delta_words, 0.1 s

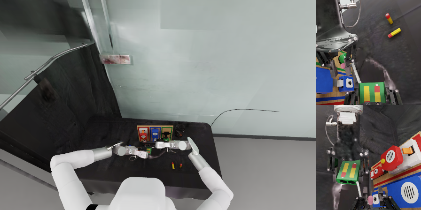R -8 1015 532, -77 54 33, 1 -51 86, 21. L -57 1059 494, 75 60 26, -12 53 -84, 52. Camera 1186, 1 74 68, 100 -1 0

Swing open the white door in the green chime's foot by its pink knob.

R right 4 up 2 near 1 tipaway 0 open 1 L left 1 down 1 tipaway 0 close 16
